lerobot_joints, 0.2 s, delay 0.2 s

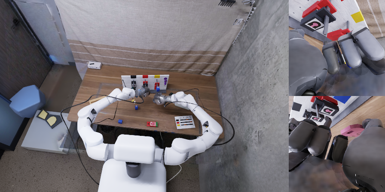R joints 6 -62 -71 -106 -116 33 -32, 587 -138 170, 71 7 -70, 11 -99 0, 39, tips -24 -140 237, -22 -185 237, -4 -138 138, 19 -142 130, 32 -145 124. L joints -1 41 68 -98 109 -34 5, 651 -6 176, 85 8 -52, 9 -100 0, 54, tips -54 137 231, -52 199 232, -18 138 131, 4 142 127, 23 145 123. Camera -184 -41 1394, 54 2 -84, 7 -100 2
{"right_j1.pos": 5.6, "right_j2.pos": -62.2, "right_j3.pos": -71.4, "right_j4.pos": -106.1, "right_j5.pos": -116.0, "right_j6.pos": 33.2, "right_j7.pos": -31.7, "right_grip.pos": 42, "right_thumb_x.pos": -24.1, "right_thumb_y.pos": -139.7, "right_thumb_z.pos": 237.4, "right_index_x.pos": -21.6, "right_index_y.pos": -185.1, "right_index_z.pos": 237.3, "right_middle_x.pos": -4.1, "right_middle_y.pos": -138.0, "right_middle_z.pos": 138.3, "right_ring_x.pos": 18.6, "right_ring_y.pos": -141.9, "right_ring_z.pos": 130.0, "right_little_x.pos": 32.4, "right_little_y.pos": -145.1, "right_little_z.pos": 124.0, "left_j1.pos": -0.8, "left_j2.pos": 40.6, "left_j3.pos": 67.5, "left_j4.pos": -97.8, "left_j5.pos": 109.2, "left_j6.pos": -33.8, "left_j7.pos": 4.9, "left_grip.pos": 57, "left_thumb_x.pos": -54.1, "left_thumb_y.pos": 136.7, "left_thumb_z.pos": 231.2, "left_index_x.pos": -52.1, "left_index_y.pos": 198.6, "left_index_z.pos": 231.7, "left_middle_x.pos": -18.4, "left_middle_y.pos": 138.3, "left_middle_z.pos": 130.7, "left_ring_x.pos": 4.2, "left_ring_y.pos": 142.2, "left_ring_z.pos": 127.3, "left_little_x.pos": 22.5, "left_little_y.pos": 144.5, "left_little_z.pos": 123.1}

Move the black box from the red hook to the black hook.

{"right_j1.pos": 5.6, "right_j2.pos": -62.2, "right_j3.pos": -71.4, "right_j4.pos": -106.1, "right_j5.pos": -116.0, "right_j6.pos": 33.2, "right_j7.pos": -31.7, "right_grip.pos": 0, "right_thumb_x.pos": -24.1, "right_thumb_y.pos": -139.7, "right_thumb_z.pos": 237.4, "right_index_x.pos": -21.6, "right_index_y.pos": -185.1, "right_index_z.pos": 237.3, "right_middle_x.pos": -4.1, "right_middle_y.pos": -138.0, "right_middle_z.pos": 138.3, "right_ring_x.pos": 18.6, "right_ring_y.pos": -141.9, "right_ring_z.pos": 130.0, "right_little_x.pos": 32.4, "right_little_y.pos": -145.1, "right_little_z.pos": 124.0, "left_j1.pos": -2.1, "left_j2.pos": 38.9, "left_j3.pos": 67.6, "left_j4.pos": -96.0, "left_j5.pos": 109.8, "left_j6.pos": -33.9, "left_j7.pos": 5.0, "left_grip.pos": 60, "left_thumb_x.pos": -53.9, "left_thumb_y.pos": 137.1, "left_thumb_z.pos": 231.2, "left_index_x.pos": -52.0, "left_index_y.pos": 198.2, "left_index_z.pos": 231.7, "left_middle_x.pos": -18.4, "left_middle_y.pos": 138.3, "left_middle_z.pos": 130.7, "left_ring_x.pos": 4.2, "left_ring_y.pos": 142.2, "left_ring_z.pos": 127.3, "left_little_x.pos": 22.5, "left_little_y.pos": 144.6, "left_little_z.pos": 123.0}
